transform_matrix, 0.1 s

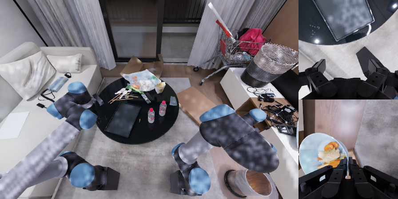R 364 -730 142, 15 -16 -98, -20 96 -19, 4. L 325 328 309, -4 1 -100, -68 -73 2, 85. Camera -49 -62 1000, 62 3 -78, 4 -100 -1
right matrix: -0.967 -0.202 0.153 0.364 -0.226 0.961 -0.159 -0.730 -0.115 -0.189 -0.975 0.142; gripper: 0.004
left matrix: 0.730 -0.682 -0.043 0.325 -0.682 -0.731 0.011 0.328 -0.039 0.021 -0.999 0.309; gripper: 0.085

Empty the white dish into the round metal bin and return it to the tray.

right matrix: -0.990 0.011 0.138 0.279 -0.012 0.987 -0.162 -0.791 -0.138 -0.162 -0.977 0.098; gripper: 0.000
